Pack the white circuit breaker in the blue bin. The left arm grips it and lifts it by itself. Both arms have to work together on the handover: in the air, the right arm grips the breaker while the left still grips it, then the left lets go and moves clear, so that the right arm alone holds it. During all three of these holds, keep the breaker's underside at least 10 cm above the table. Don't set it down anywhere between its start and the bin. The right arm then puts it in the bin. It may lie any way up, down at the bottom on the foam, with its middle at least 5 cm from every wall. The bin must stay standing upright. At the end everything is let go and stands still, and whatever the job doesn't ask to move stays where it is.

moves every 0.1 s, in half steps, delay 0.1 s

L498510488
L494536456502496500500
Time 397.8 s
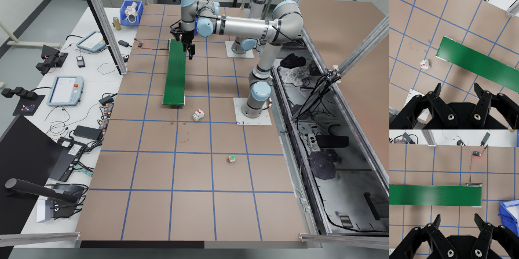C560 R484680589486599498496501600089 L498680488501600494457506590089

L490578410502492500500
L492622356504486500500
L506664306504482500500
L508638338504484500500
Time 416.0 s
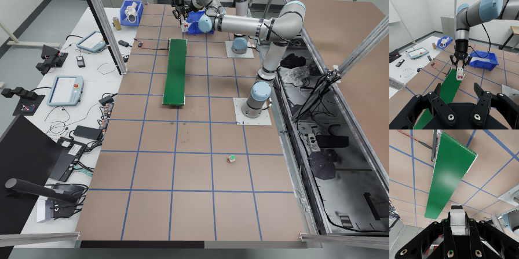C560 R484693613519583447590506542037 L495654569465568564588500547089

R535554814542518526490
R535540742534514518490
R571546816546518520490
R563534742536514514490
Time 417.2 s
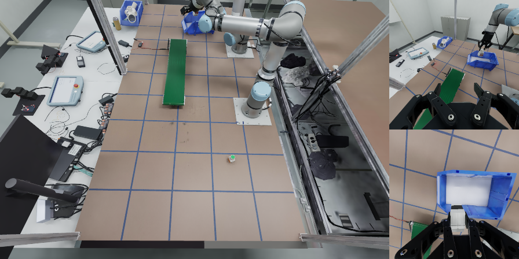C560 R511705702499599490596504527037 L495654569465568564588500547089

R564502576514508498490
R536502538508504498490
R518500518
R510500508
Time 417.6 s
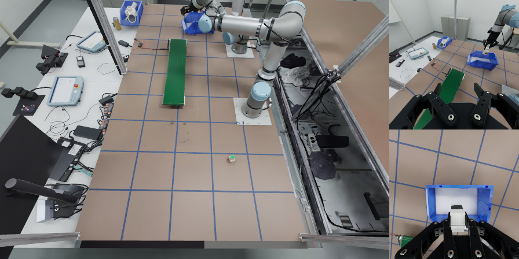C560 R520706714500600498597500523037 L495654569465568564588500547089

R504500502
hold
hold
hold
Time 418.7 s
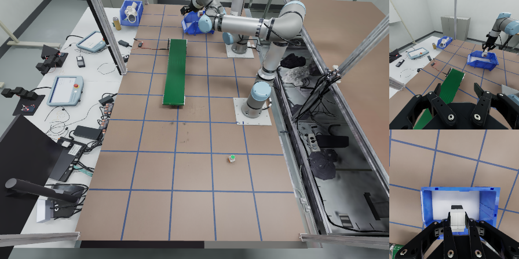C560 R520719716500600499597500523037 L495654569465568564588500547089

R510636490
R508584492
R504546496
R502522498
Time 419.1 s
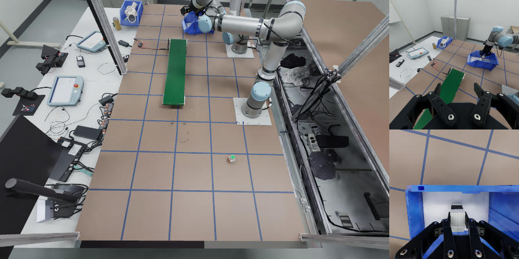C560 R521738715500600500597500523037 L495654569465568564588500547089

R500512500
R500506500
hold
hold
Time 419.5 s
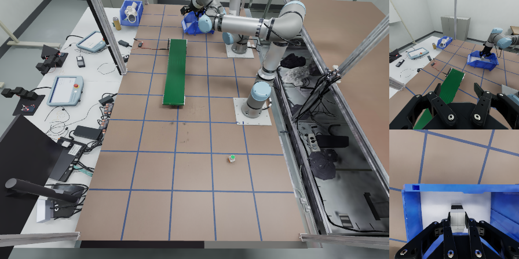C560 R522740715500600500597500523037 L495654569465568564588500547089

hold
R500496500
R500496500
R500496500
R500496500
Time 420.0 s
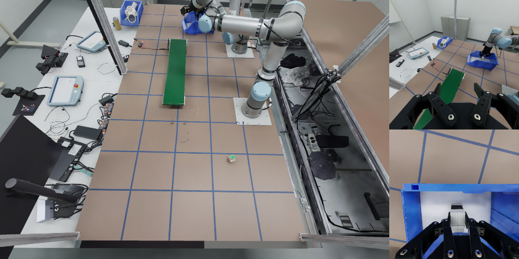C560 R522740714500600499597500523037 L495654569465568564588500547089

R500496502
hold
hold
R500504500
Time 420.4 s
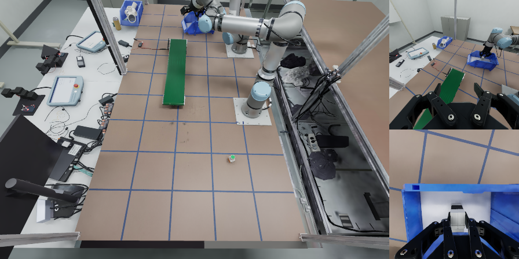C560 R522739715500600499597500523037 L495654569465568564588500547089

R500508500
R500508500502500500540
R500508498502500500540
R500504498500500500540
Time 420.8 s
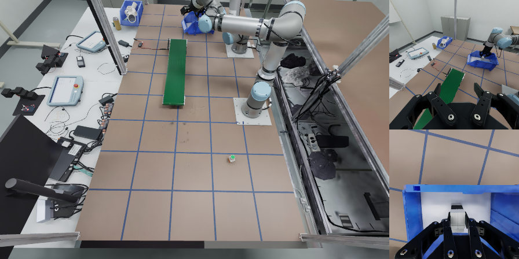C560 R521739715499600500597501523037 L495654569465568564588500547089

R500500498500500500540
R500468496500500500540
R500436496500500498529
R500394498500500500514
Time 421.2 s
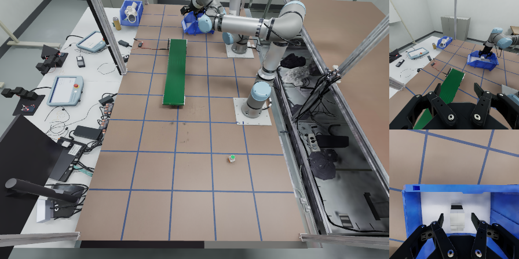C560 R522739715499600500597501523076 L495654569465568564588500547089

R500362498500500500512
R500356498500500500506
R500358498
R500384498
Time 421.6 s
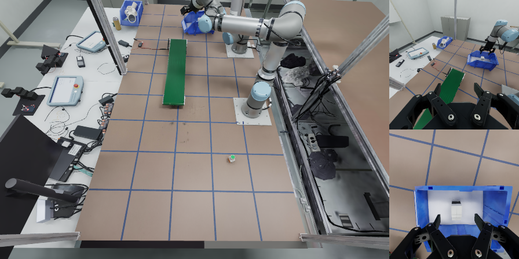C560 R521722715499600501597500523089 L495654569465568564588500547089

R500408498
R500436498
R500456498
R500474498
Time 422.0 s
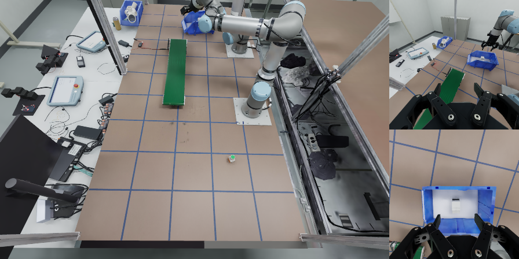C560 R521712715499600501597500523089 L495654569465568564588500547089

R500486498
R500494498
hold
hold
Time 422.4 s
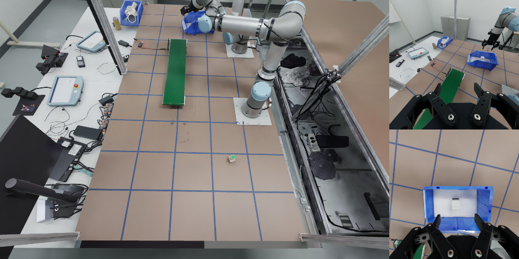C560 R522709715499600501597500523089 L495654569465568564588500547089

hold
hold
hold
hold
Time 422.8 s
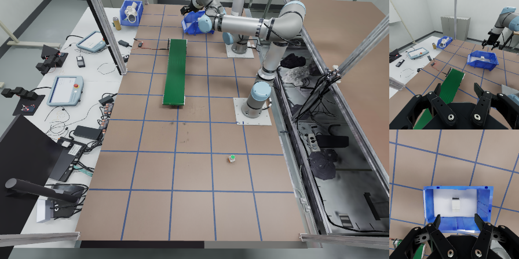C560 R522709715499600501597500523089 L495654569465568564588500547089

hold
hold
hold
hold
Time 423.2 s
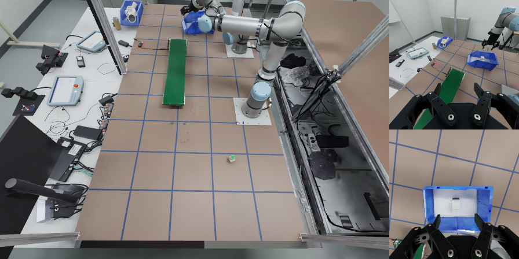C560 R521709715499600501597500523089 L495654569465568564588500547089

hold
hold
hold
hold
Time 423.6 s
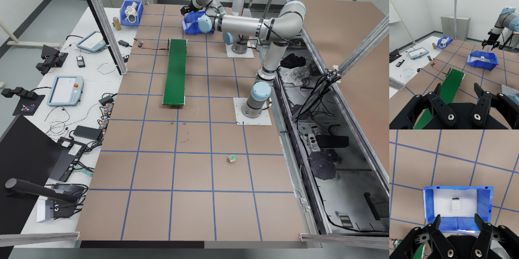C560 R521709715499600501597500523089 L495654569465568564588500547089

done
